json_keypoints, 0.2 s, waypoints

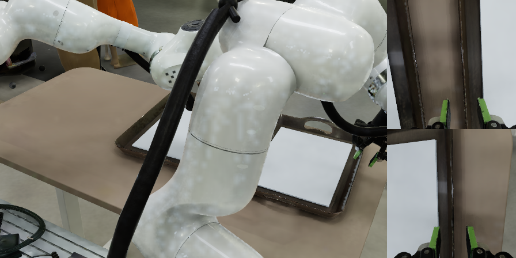R 609 -546 62, 17 30 -94, 6 -95 -30, 32. L 507 -243 61, 21 -28 -94, 5 -95 29, 33. Camera -410 -641 704, 74 43 -52, 51 -86 0
{"right": {"points": [589.1, -582.2, 174.7, 607.8, -521.2, 69.8, 610.7, -570.7, 54.4]}, "left": {"points": [481.8, -210.2, 173.7, 507.9, -268.6, 68.8, 505.2, -218.2, 53.4]}}

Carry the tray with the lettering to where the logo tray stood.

{"right": {"points": [587.7, -572.3, 148.8, 606.9, -511.5, 43.9, 609.7, -561.6, 28.5]}, "left": {"points": [482.8, -222.3, 148.1, 509.1, -280.8, 43.3, 506.5, -230.9, 27.9]}}
